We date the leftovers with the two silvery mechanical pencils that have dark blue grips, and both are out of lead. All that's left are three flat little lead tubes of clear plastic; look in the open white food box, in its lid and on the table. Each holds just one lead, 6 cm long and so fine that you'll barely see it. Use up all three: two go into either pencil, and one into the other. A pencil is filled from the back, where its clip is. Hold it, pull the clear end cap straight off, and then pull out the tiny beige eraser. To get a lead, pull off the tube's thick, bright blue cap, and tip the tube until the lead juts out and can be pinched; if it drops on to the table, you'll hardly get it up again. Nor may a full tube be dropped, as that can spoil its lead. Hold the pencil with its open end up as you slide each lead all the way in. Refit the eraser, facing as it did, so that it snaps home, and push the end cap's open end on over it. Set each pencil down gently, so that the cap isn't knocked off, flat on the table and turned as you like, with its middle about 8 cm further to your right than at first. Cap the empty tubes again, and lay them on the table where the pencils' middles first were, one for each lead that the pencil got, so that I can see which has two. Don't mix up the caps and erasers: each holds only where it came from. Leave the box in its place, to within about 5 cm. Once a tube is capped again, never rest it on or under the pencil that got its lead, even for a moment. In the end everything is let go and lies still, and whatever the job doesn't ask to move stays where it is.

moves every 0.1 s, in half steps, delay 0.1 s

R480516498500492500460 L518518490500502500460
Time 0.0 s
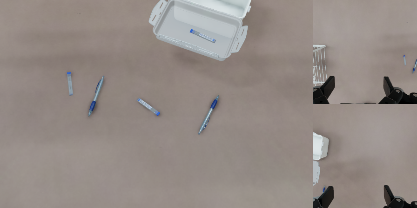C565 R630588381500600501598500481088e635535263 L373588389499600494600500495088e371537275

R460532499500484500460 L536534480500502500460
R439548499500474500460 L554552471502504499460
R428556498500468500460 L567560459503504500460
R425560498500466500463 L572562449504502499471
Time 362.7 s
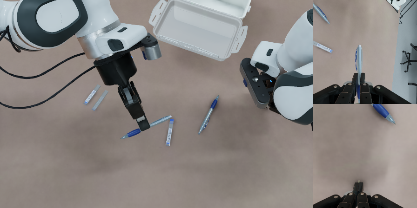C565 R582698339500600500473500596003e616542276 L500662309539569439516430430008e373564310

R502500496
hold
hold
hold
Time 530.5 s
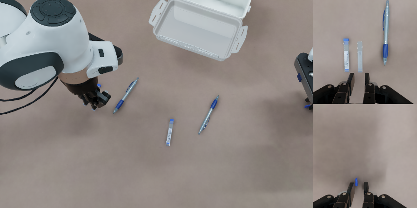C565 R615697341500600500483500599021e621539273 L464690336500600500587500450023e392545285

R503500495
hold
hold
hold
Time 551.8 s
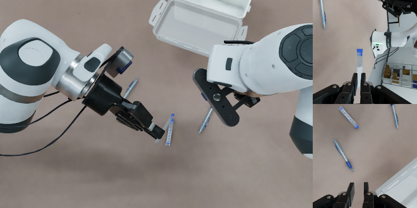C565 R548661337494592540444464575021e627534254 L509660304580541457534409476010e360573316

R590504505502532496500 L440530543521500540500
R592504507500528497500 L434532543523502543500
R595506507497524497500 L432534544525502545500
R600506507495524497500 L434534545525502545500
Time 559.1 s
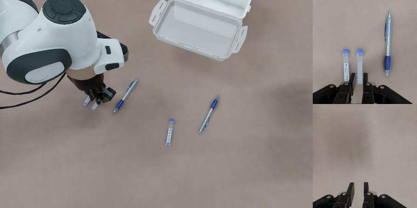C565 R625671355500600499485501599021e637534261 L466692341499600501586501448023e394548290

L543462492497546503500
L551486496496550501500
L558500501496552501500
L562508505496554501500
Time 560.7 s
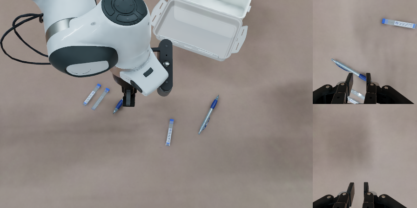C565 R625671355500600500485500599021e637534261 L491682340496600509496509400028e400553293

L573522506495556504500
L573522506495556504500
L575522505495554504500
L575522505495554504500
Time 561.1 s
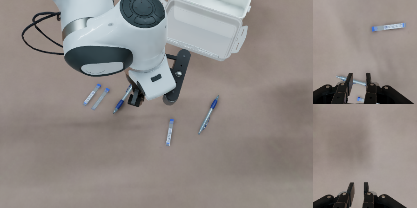C565 R625671355500600500485500599021e637534261 L498682340497599511468509406028e403557296

L574524504495554504500
L574524504495556504500
L574524504495556504500
L572524505495556504500
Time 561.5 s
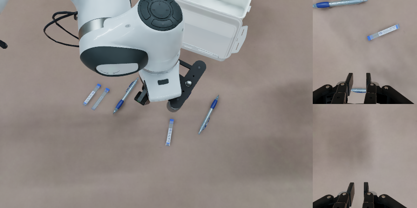C565 R625671355500600500485500599021e637534261 L506682341498599512443509418028e406561298

L572524505495554504500
L572526505495554504500
L574526504495554504500
L574528504495554504500
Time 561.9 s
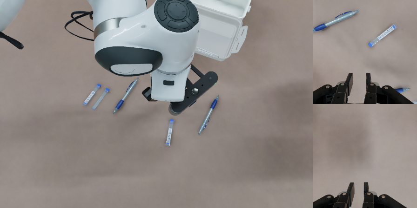C565 R625671355500600500485500599021e637534261 L513681341499599513422508437028e410565300

L572528502497554505500
L572528502497556505500
L572528502497556505500
L571528503495554504500
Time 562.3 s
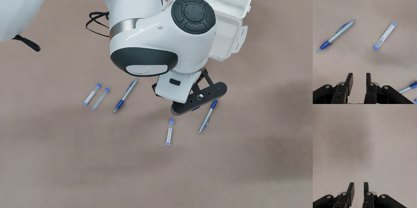C565 R625671355500600500485500599021e637534261 L521681341501599515408506462028e413570301

L571530503495554504500
L568532503495554504500
L568532503497554505500
L568534500495554507500
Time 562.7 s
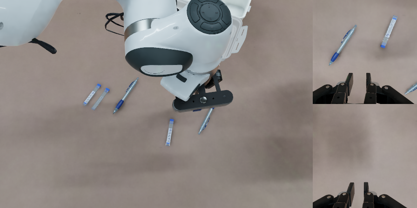C565 R625671355500600500485500599021e637534261 L529681341503599515401505489028e417575301

L568534500495554507500
L568534500495554507500
L568534503497554505500
L565536503497552505500
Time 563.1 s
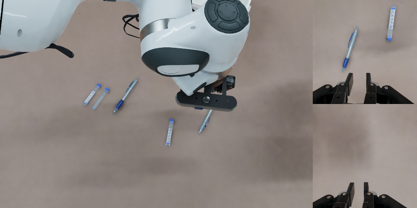C565 R625671355500600500485500599021e637534261 L537680341505599515402502517028e422581301

L561538501495548504500
L550538500494538505500
L537548500495526504500
L525554502495516504500
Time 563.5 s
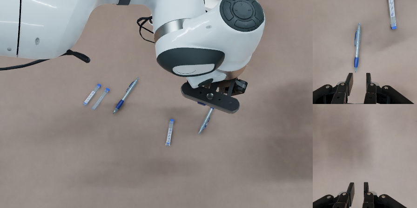C565 R625671355500600500485500599021e637534261 L544680342507599515408500540028e427587300

L518558500494510502500
L514558498494508502500
L513556500494508502500
L514556498495508504500
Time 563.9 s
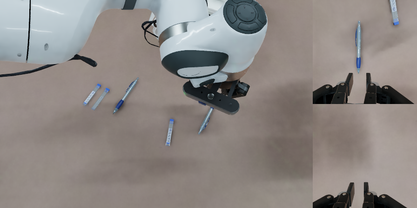C565 R625671355500600500485500599021e637534261 L546683342507599514411500545028e429591299

L513552497497506503500
L513548497497504503500
L510544497
L509538498
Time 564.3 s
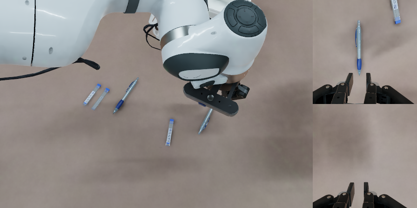C565 R625671355500600500485500599021e637534261 L547685342507599514412500547028e429593299

L507536499
L507536499
L506534500
L505526503
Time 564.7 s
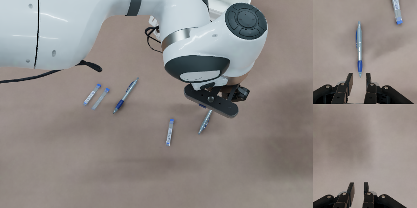C565 R625671355500600500485500599021e637534261 L547687341506599513412500548028e430594299

L504512505
L502498506
L500490506
L497488503
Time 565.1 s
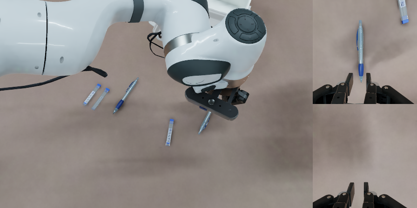C565 R625671355500600500485500599021e637534261 L548691342506599512412500547028e432598299

L496492498
L495494497
L496494495
L495494497
L495496497
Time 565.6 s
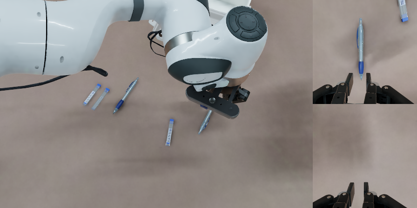C565 R625671355500600500485500599021e637534261 L548690342506599512412500547028e432598298

L495496497
L495500497
L495500497
L494502500
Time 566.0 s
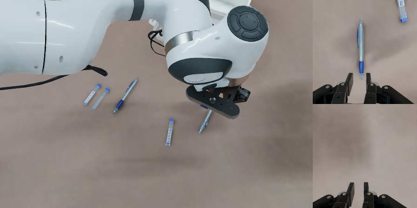C565 R625671355500600500485500599021e637534261 L548689342506599512412500548028e432598298

L496502501
L494502502
L497502503
hold
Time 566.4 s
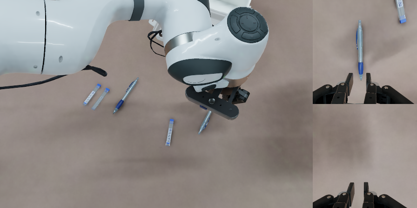C565 R625671355500600500485500599021e637534261 L548690342506599512412499548028e432597298

hold
L503500497
L505500496
L503500497
L504500499
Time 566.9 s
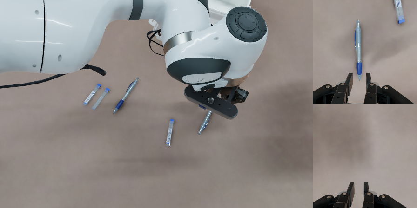C565 R625671355500600500485500599021e637534261 L547690342505599512412499548028e431597299

L504500499
L504500499
hold
hold
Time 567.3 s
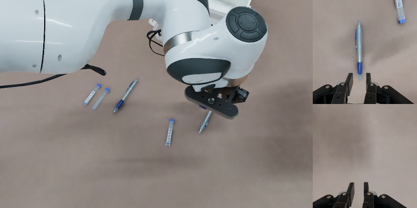C565 R625671355500600500485500599021e637534261 L548690342506599512412499547028e431597299

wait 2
L498506491496500501500
L494512484491500502500
L489518478488500505500
L487522475487502506500
L482524473486502509500
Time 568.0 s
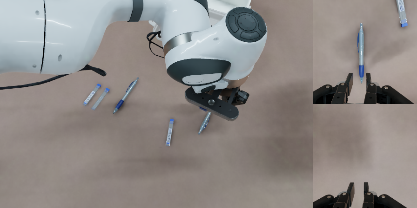C565 R625671355500600500485500599021e637534261 L547690340506599510412500547028e431597299

L482526473484502509500
L484528474484502509500
L487528475485504507500
L493524480487504506500
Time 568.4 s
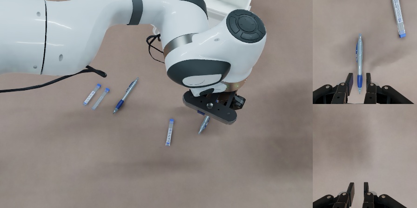C565 R625671355500600500485500599021e637534261 L545693336502600505411499546028e431597299

L498522486490504503500
L501522489491504502500
L504520492491504502500
L505520493493504501500
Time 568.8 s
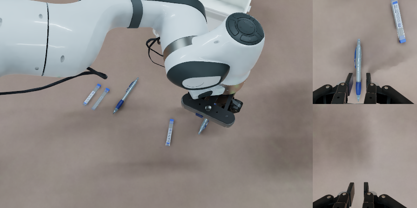C565 R625671355500600500485500599021e637534261 L543695335500600503411499546028e432598299

L506518495493504501500
L506516498493504501500
L507514499494504500500
L507512499494504500500
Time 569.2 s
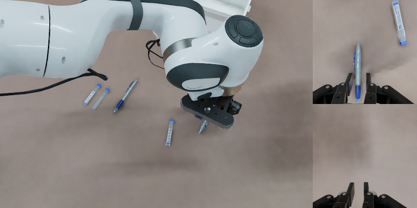C565 R625671355500600500485500599021e637534261 L543697334500600502411499546028e432599299

L507512499494504500500
L508512501494504500500
L508514501494504500500
L510512499494504500500
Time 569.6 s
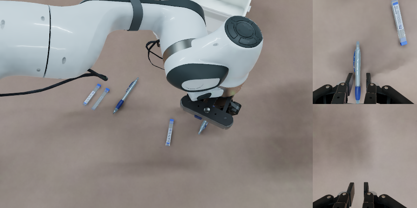C565 R625671355500600500485500599021e637534261 L543698334500600502411499547028e432599299

L508508501
L500500500500500500500
hold
hold
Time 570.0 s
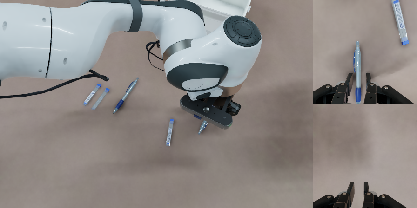C565 R625671355500600500485500599021e637534261 L543699334500600501412500547028e432601299

hold
L503500500
L506498500498500501500
L506498500
L506498500
L505498503
L505498503
L505500503
L504500502
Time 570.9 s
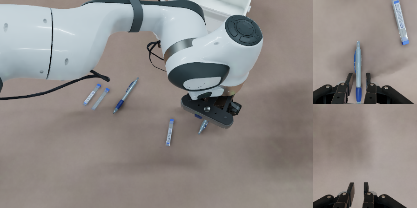C565 R625671355500600500485500599021e637534261 L543698334500600500412500547028e433601299

hold
hold
hold
hold
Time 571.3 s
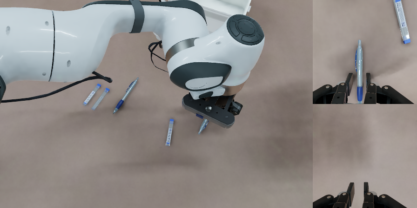C565 R625671355500600500485500599021e637534261 L544699334500600500412500547028e433602298

hold
L497498500
L497494500
L497494500500500500482
L497496500500500500482
L497496500500500500483
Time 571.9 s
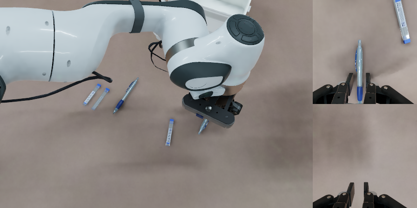C565 R625671355500600500485500599021e637534261 L544699334500600500412500547019e433602298

L497496500
L497496500
L497496500
L497496500
L497496500
L497496500
L497496500
L497496500
L497498500
